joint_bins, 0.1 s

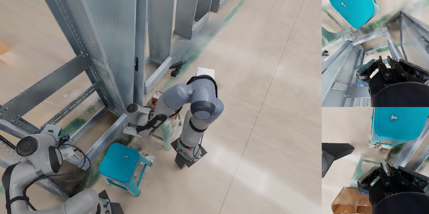R joints 43 -13 1 -160 -2 148 93, 273 -117 109, 3 1 -100, 73 68 3, 20. L joints -2 -62 -11 -159 -6 125 -7, 344 309 373, 45 1 -89, 2 100 2, 26. Camera -227 20 1208, 44 -31 -84, -58 -82 0

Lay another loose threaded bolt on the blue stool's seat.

125 124 124 127 126 125 123 56 128 128 128 128 128 128 128 77
